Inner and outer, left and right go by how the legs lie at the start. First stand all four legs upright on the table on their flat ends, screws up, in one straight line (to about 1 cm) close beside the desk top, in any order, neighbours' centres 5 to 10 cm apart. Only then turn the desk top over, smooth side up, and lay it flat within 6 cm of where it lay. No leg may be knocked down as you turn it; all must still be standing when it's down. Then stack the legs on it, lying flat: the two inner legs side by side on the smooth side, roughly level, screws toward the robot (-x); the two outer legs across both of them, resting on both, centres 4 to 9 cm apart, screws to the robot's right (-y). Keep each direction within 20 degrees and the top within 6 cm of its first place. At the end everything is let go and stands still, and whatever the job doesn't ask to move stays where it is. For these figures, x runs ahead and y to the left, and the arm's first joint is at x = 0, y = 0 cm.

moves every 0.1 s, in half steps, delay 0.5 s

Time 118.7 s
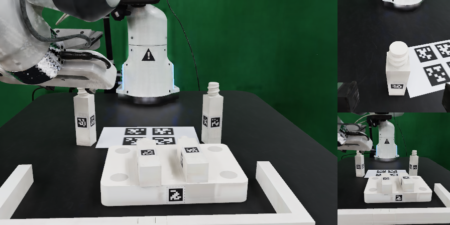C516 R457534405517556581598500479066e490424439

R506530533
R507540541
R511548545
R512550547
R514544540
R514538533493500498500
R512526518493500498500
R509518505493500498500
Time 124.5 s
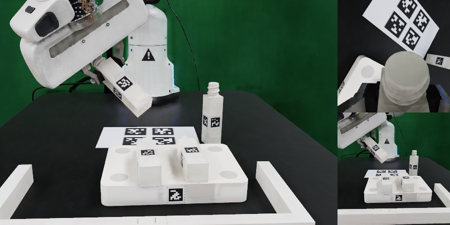C516 R478526389531586539565450557030e486406460

R537538447459458474490
R535548444460458476490
R532558441460458476490
R531564437460458476490
R530566435462460479490
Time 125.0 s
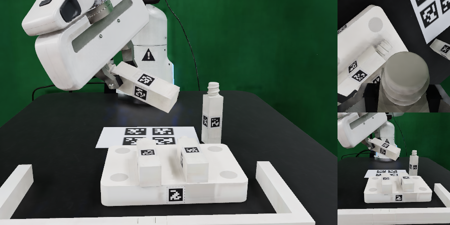C516 R485526380540589523538461584030e486406459

R527568435464462480490
R523564443471468483490
R521558450476474486490
R515546465487482490490
R513536474493490495490
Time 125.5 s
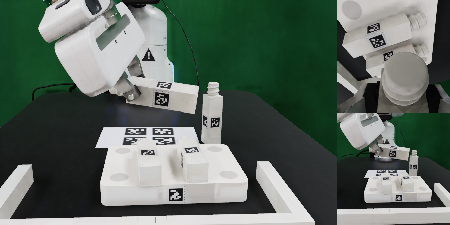C516 R491530371550586509510484598030e485409455

R512528483497494497490
R511524488
R511524491
R511524491
R508522491
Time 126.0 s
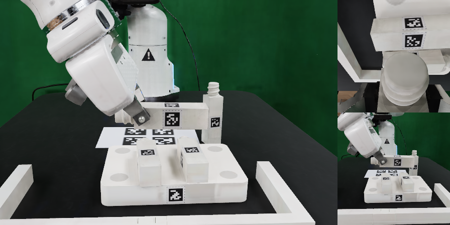C516 R493536364555584504494499600030e483414449

R504520492
R502512493
R500504497
hold
R500492503
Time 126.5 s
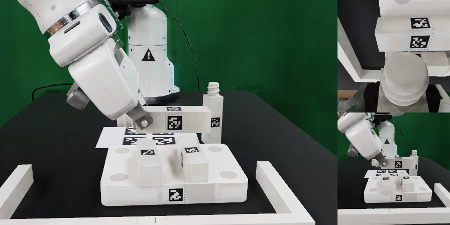C516 R494538363555583504493500600030e483415447

R500492503
R501492504
R501494504
R501494504
R501494504
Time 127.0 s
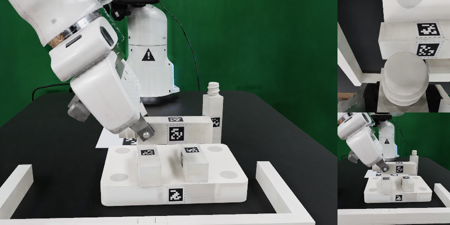C516 R494540362555583504493500600030e483417445

R501494504
R501494504
R501504504
R501514504
R501528504
R501542504
R500550503
R498556501
R497548500
R497538497
R498526494
R498520491
R498518491498500501514
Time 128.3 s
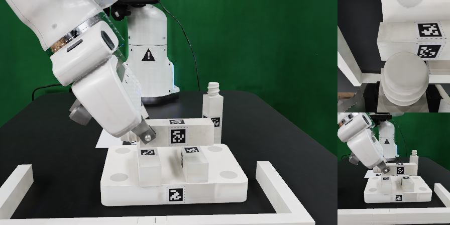C516 R495543363556582504493500600030e483418445

R497518493498500501514
R498516494500500500512
R498512494
R499506496
hold
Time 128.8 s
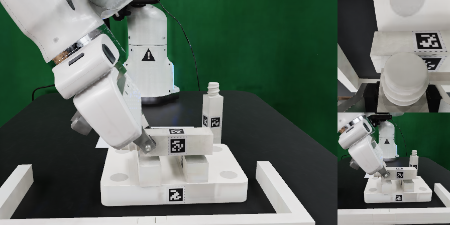C516 R495545363556583504493500600030e483419443

hold
R501482502
R503468503
R506446511507504502500
R511428520514506504500
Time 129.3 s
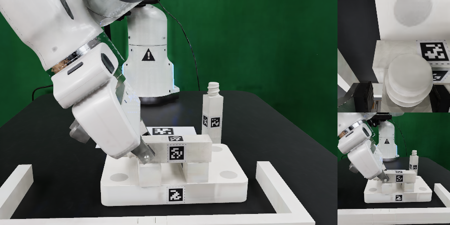C516 R494548362556583504493500600043e482421442

R522414536526510510500
R530408550538514516500
R537418565549518522500
R540432575555520527500
R538446582558522533524
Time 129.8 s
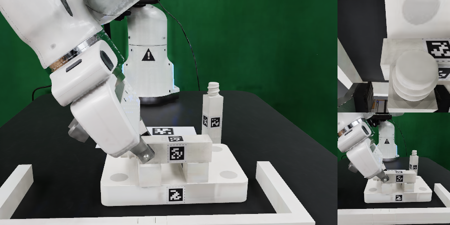C516 R495545361556583503494500600043e483420443

R534456583557522536524
R531462580557522539512
R529466577557522542500
R525466572555522546500
R524468565553522547500
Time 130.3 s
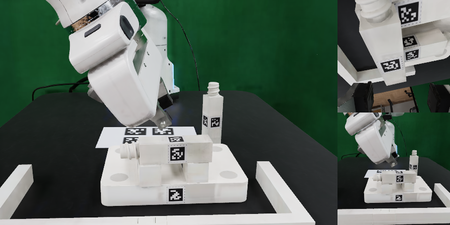C516 R502533366550584519506474596054e487415448

R523470561551520551500
R522474559548518554500
R520480556546516558500
R519488552545516559500
R516496549545514562500
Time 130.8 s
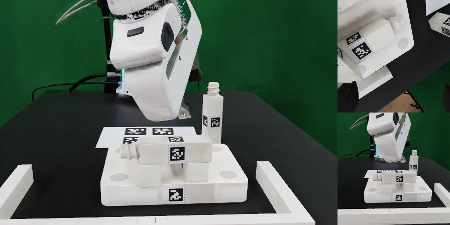C516 R511530377537583542527447580066e492413450

R515502547543512563500
R511508545541510567500
R509510544538508570500
R508512542535506572500
R505512542533504573500
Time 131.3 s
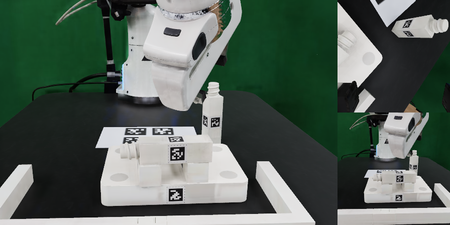C516 R519527387521576561552438559066e498414450

R503514539530502573500
R500514538529500574500
R496518537526498577500
R495520535524496578500
R492522532522494575500
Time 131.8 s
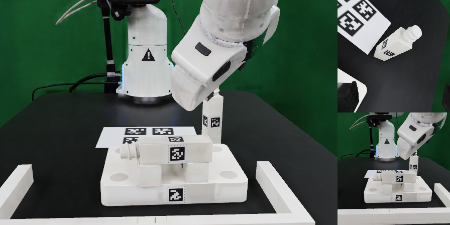C516 R525529396502563578575448540066e506421446

R490522529519494572500
R486516521515492563500
R484510515511492555500
R483498504505492542500
R480488498501492530500
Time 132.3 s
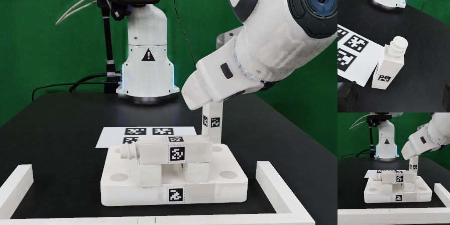C516 R528534405483545588591473531066e514430441

R479482493499492524500
R478478492498494520500
R479478493498494520500
R481478495498494520500
R486482498498494514500
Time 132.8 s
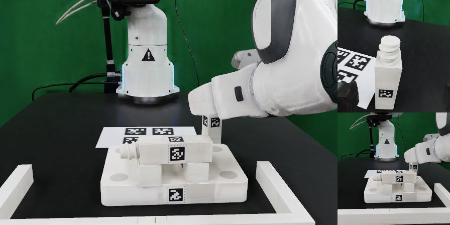C516 R530540409473532591595491531066e520438439

R493488501498496510500
R497494503
R498496501
R498496501
R496496501
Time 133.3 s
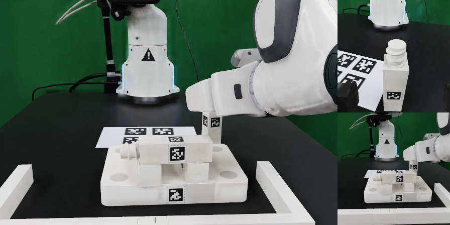C516 R527538408469531590594498533066e521438439

R498498501
hold
hold
hold
hold
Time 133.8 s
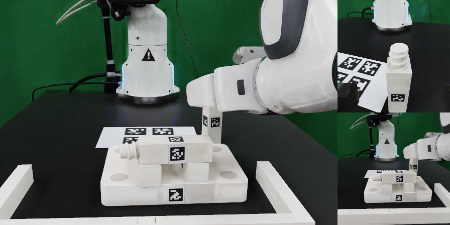C516 R527538408467531589594501534066e522438439

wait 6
R496506514
R493512523
R489520534
R487528544
R485530548499498498500
R483532552
R485526545
R487522538
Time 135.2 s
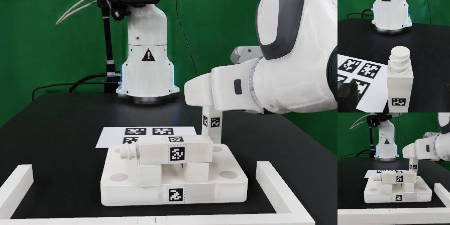C516 R526538410468530590594501534066e522437440

R493514523
R497508513
R503504503495498497500
R502504499495498497500
R503504497
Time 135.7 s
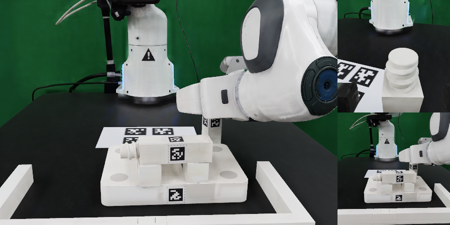C516 R523543419468528590594500533066e521435441

R503506497
R502504499
hold
hold
hold
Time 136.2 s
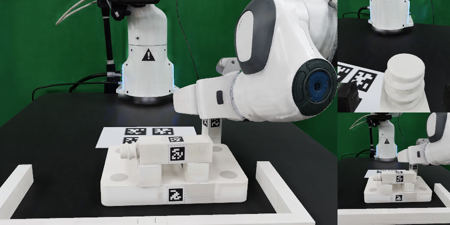C516 R522543421468529590594500533066e521434442

hold
hold
hold
hold
hold
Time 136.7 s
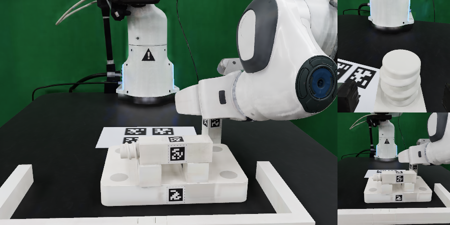C516 R523544421467531589594499535066e521433442

hold
hold
hold
hold
hold
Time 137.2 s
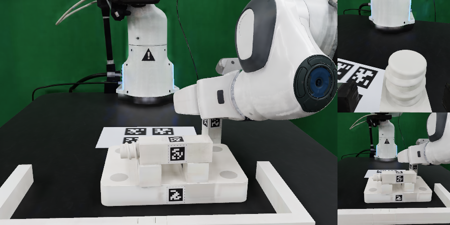C516 R523544421467531589594499535066e522433442

R501500502500500500460
R501500502500500500460
R501500502500500500460
R502500499500500500468
R502500499500500500471
R502500499500500500471
R502500499500500500471
R502486499
R502470499
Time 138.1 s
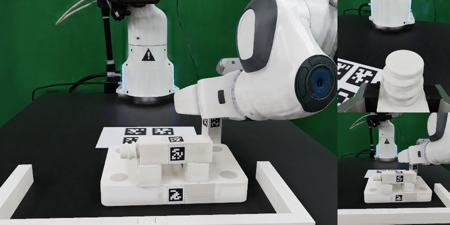C516 R523544421467531589594499535029e522433442

R500452497498500494490
R496438495496500488490
R489438493494498477490
R485444491491498466490
R479464486486496454490
R475482484480496447490
R469492481479494442490
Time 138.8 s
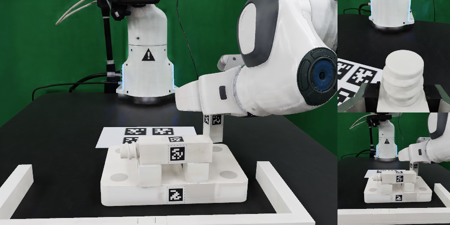C516 R523541420468533589594498535029e520430444

R469496481478494441490
R471494480475492440490
R474494477474492442490
R474492477471488441490
R474490474469486443490
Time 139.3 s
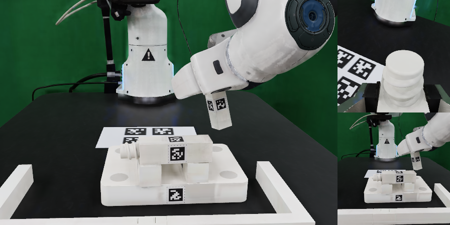C516 R521535416475549584588476540029e514420449

R473488473469484445490
R473488470467484447490
R472490469464482449490
R471490464461480452490
R470490463461476454490
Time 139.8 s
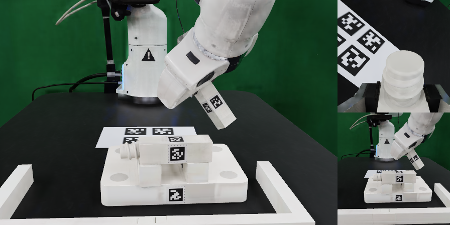C516 R514535411491569572571454553029e505412455

R470490460459474456490
R469492455457474460490
R468494454456472461490
R467496449454470465490
R466498445454470468490
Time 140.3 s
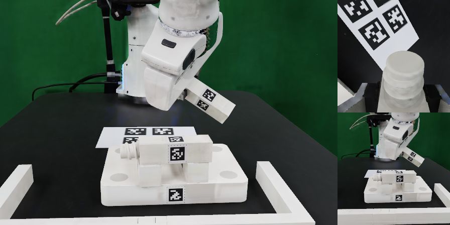C516 R508535404507584554546449573029e498406461

R467504439453468474490
R467508434453468476490
R471514429455468480490
R472520427459470481490
R478528431469476487490
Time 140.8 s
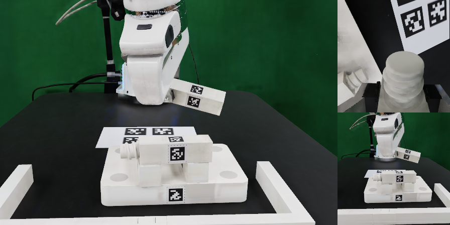C516 R501535395520593530520466592029e492403464

R482536433474482490490
R493532447485488494490
R502528455493492495490
R507520464499496496490
R508516465
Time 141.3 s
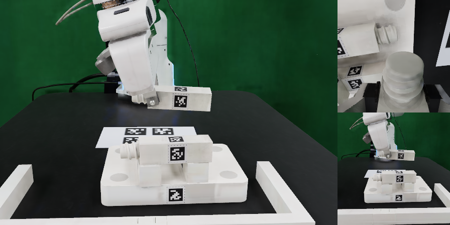C516 R494536385528596507498493600029e489404463

R508512468
R506512469
R504512473
R502512480
R501508489
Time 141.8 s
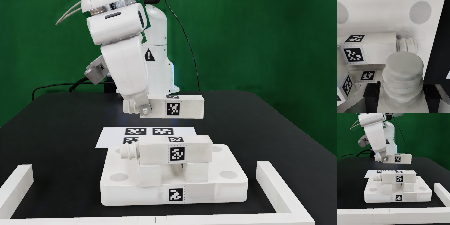C516 R492538382529596503493499600029e488405460

R502502496
R504494502
R504490505
R502490506
R499492506
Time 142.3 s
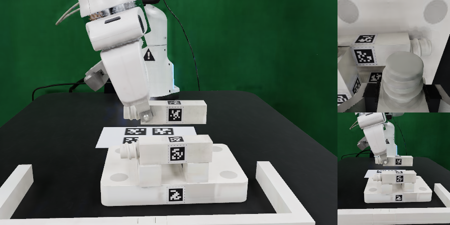C516 R493540378530595502493500600029e488407457

R499492506
R499492506
R499492506
R499492506
R499492506
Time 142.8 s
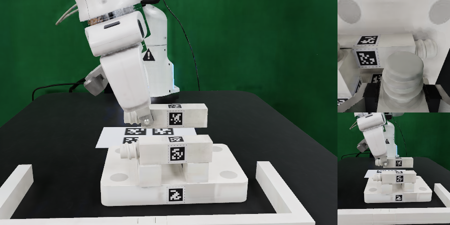C516 R493541378531595503493499600030e488408456

R499494506
R498498507
R499500508
R498502507
R498502504
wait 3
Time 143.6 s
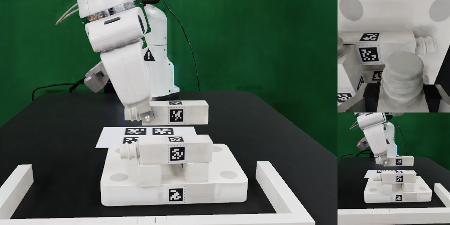C516 R493540378531595503493499600030e488407457

hold
R497508497
R497514497
R496526495
R496536495
R495546494
R495554491
R497556490
R500554487
R500544484
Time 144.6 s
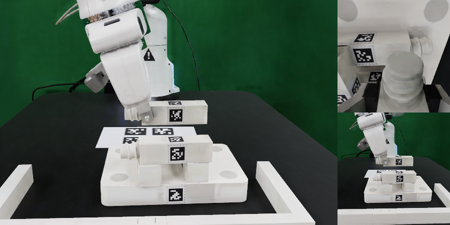C516 R493540379531595503493499600030e488408457

R503534482
R504528479
R504524479
R504524479497498500514
R504524479497498500514
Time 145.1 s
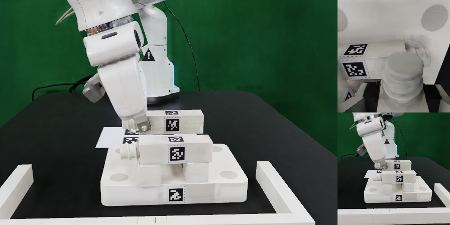C516 R492545380531595504494498600030e488409455

R503522482497498500512
R503518485
R500512490
R501504494
R500486500
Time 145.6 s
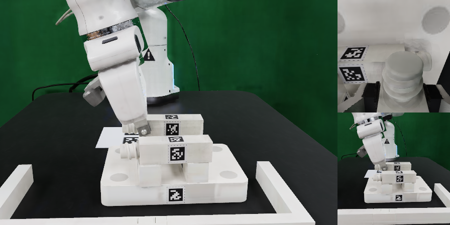C516 R492546380531595503493499600042e488410453

R501468502
R501442504
R501418507
R500384513
R499356518
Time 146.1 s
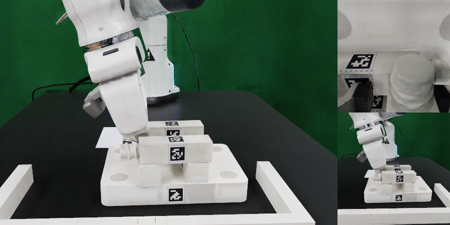C516 R492549377531595503493500600043e488412451

R497348525506502501500
R497350531507502502500
R497374538505502503500
R497398541507502505500
R497436544508502507500
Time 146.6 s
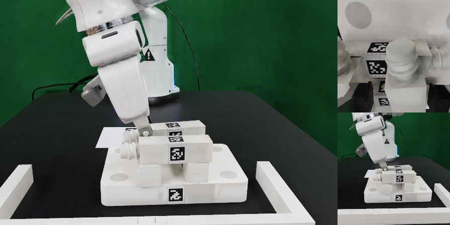C516 R493540374532595500492502600043e487409456

R497464544509502505500
R495482542509502505500
R496490539509502505500
R494490538508502507500
R496488537508502507500
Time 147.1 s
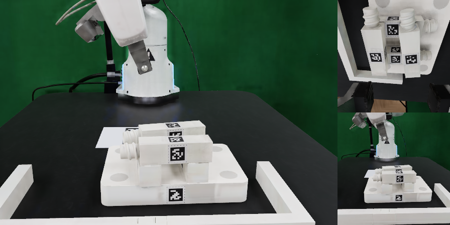C516 R493519373533594499492504600043e486402467

R498484532507502505500
R502484524
R503486513
R502492506
hold
